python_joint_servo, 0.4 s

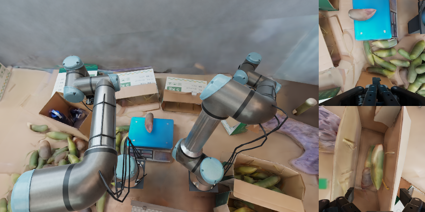R joints 54 -70 100 -120 -90 -65, 553 -454 313, 1 -1 -100, -48 87 -1, 87. L joints 102 -105 115 -99 -90 -72, 340 417 452, 0 0 -100, -99 11 0, 1. Camera -160 30 1272, 51 3 -86, 4 -100 -1
right.servo_j([0.938, -1.225, 1.740, -2.101, -1.575, -1.136])
right.gripper.move(0.087)
left.servo_j([1.776, -1.839, 2.000, -1.729, -1.575, -1.258])
left.gripper.move(0.001)

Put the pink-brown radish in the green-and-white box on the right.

right.servo_j([1.252, -1.223, 1.870, -2.268, -1.611, -1.487])
left.gripper.move(0.000)
